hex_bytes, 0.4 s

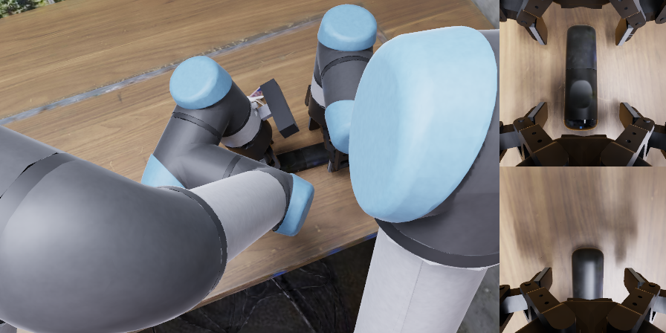R 130 849 560, 0 100 0, 31 0 -95, 85. L 46 857 530, 40 91 12, 31 -1 -95, 85. Camera 879, 0 85 52, 100 0 0

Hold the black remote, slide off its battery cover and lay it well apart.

8008008008008008000008007F6805800800800000
